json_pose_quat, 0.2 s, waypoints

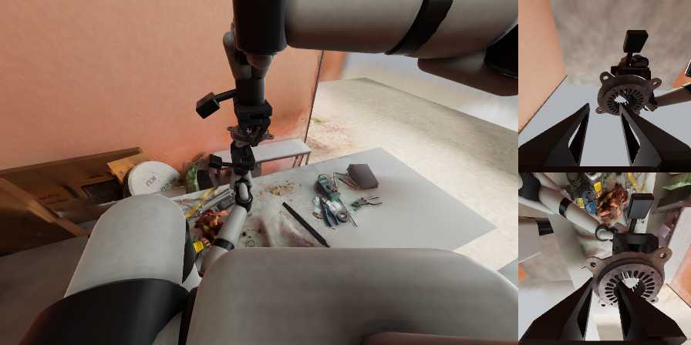R 392 76 474, -1 -1 -100, 97 25 -2, 35. L 458 105 434, 2 -13 99, -97 -24 -1, 46. Base. Camera 63 60 691, 70 0 -72, 0 -100 1
{"right": {"position": [0.392, 0.076, 0.474], "rotation": [0.002, -0.612, -0.791, 0.009], "gripper": 0.035}, "left": {"position": [0.458, 0.105, 0.434], "rotation": [0.614, 0.049, -0.046, 0.786], "gripper": 0.046}, "base": [0.000, 0.000, 0.000]}

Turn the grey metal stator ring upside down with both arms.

{"right": {"position": [0.390, 0.078, 0.477], "rotation": [0.009, -0.617, -0.787, 0.011], "gripper": 0.000}, "left": {"position": [0.458, 0.099, 0.443], "rotation": [0.611, 0.008, -0.020, 0.791], "gripper": 0.048}}
